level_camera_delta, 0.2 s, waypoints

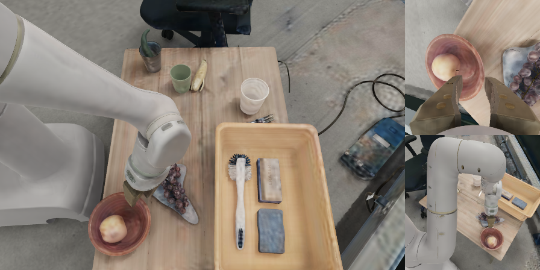R -160 679 169, -31 92 -25, 68 40 61, 50. Camera 784, 1 89 46, 100 -1 0

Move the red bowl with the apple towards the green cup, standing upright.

R500502494498500499499
